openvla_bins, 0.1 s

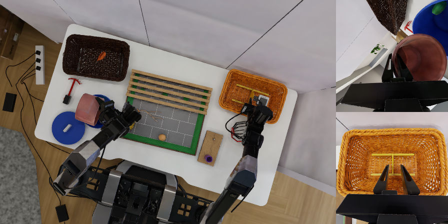R 399 -50 1316, 22 -66 72, 95 31 -1, 31. L -299 -48 1208, -62 -65 43, -27 70 66, 13. Camera 1415, 0 -4 -100

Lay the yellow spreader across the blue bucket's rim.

129 124 132 128 128 128 78 140 127 123 126 154 124 0
